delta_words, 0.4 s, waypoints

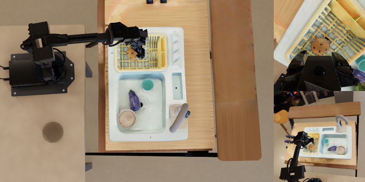R -9 1147 327, -1 100 2, 65 2 -76, 56. Camera 1229, 0 99 16, 100 0 0

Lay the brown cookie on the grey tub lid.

R right 1 down 9 near 1 ccw 8 tipright 1
